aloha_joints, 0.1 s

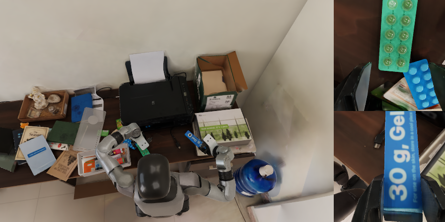R joints 9 -55 -40 -33 21 61 72, 212 -242 149, 52 48 -71, 68 -74 -1, 31. L joints -90 55 -92 10 -8 -15 -73, 277 104 70, -10 -6 -99, -55 83 0, 56. Camera -158 -34 1131, 52 -3 -85, -6 -100 0
[-1.575, 0.964, -1.601, 0.172, -0.148, -0.264, -1.268, 0.69, 0.153, -0.960, -0.707, -0.577, 0.370, 1.066, 1.263, 0.38]

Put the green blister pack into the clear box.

[-1.575, 0.964, -1.600, 0.172, -0.145, -0.264, -1.268, 0.69, 0.153, -0.960, -0.707, -0.577, 0.370, 1.066, 1.263, 0.00]
